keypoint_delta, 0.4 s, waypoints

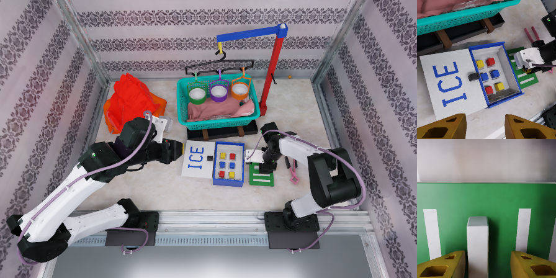R 215 922 392, -14 99 5, 8 -4 100, 31. L -110 640 340, 58 65 49, 81 -42 -40, 26. Camera 945, -1 87 50, 100 2 0

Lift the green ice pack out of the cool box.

R506475488505498476504506485 L500500500496502502504498498
